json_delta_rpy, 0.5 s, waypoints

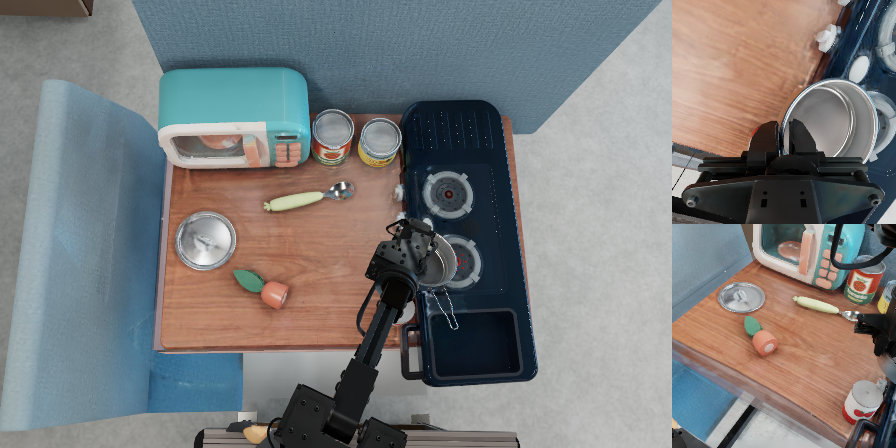R 310 -139 101, 2 -7 -100, 42 -91 8, 8. Camera 147 3 911, 26 -6 -96, 2 -100 6

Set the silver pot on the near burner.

{"arm": {"position": {"x": 2.4, "y": -49.7, "z": -8.8}, "rotation": {"roll": -1.1, "pitch": -0.7, "yaw": -14.9}, "grip": 0.00}}
